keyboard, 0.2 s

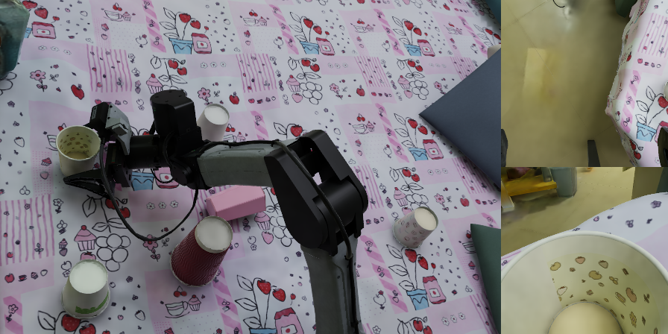R -39 781 501, -93 37 -4, -3 4 100, 97. L -169 525 122, -25 89 39, 83 0 56, 98. Camera 846, 27 79 55, 94 -33 0

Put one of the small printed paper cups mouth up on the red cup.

-
